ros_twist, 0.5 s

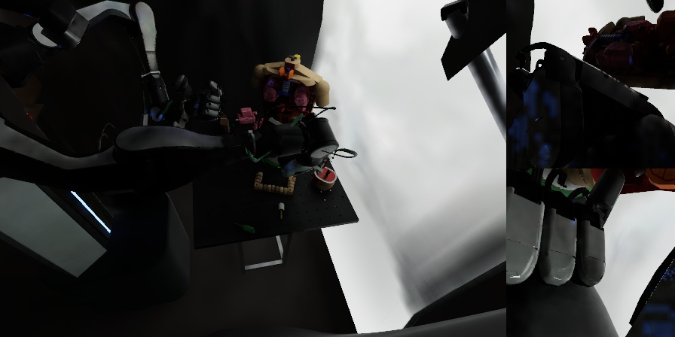R 574 -69 164, 64 77 -4, 3 2 100, 42, tips 51 113 75, 54 47 80, 28 80 14, 41 79 -2, 54 79 -14. L 342 71 262, 13 -3 99, 94 -33 -13, 52, tips 37 -114 76, 38 -35 79, 23 -73 15, 37 -72 0, 52 -72 -12. Camera 352 -564 630, 14 64 -76, 97 -23 -2

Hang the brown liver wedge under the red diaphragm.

right_twist: {linear: {x: -0.022, y: -0.024, z: 0.000}, angular: {x: 0.00, y: 0.01, z: 0.02}}
right_gripper: {position: 0.047}
right_thumb: {thumb_x: 0.000, thumb_y: 0.000, thumb_z: 0.000}
right_index: {index_x: 0.000, index_y: 0.000, index_z: 0.000}
right_middle: {middle_x: 0.000, middle_y: 0.000, middle_z: 0.000}
right_ring: {ring_x: 0.000, ring_y: 0.000, ring_z: 0.000}
right_little: {little_x: 0.000, little_y: 0.000, little_z: 0.000}
left_twist: {linear: {x: 0.000, y: 0.000, z: 0.000}, angular: {x: 0.00, y: 0.00, z: 0.00}}
left_gripper: {position: 0.057}
left_thumb: {thumb_x: 0.000, thumb_y: 0.000, thumb_z: 0.000}
left_index: {index_x: 0.000, index_y: 0.000, index_z: 0.000}
left_middle: {middle_x: 0.000, middle_y: 0.000, middle_z: 0.000}
left_ring: {ring_x: 0.000, ring_y: 0.000, ring_z: 0.000}
left_little: {little_x: 0.000, little_y: 0.000, little_z: 0.000}
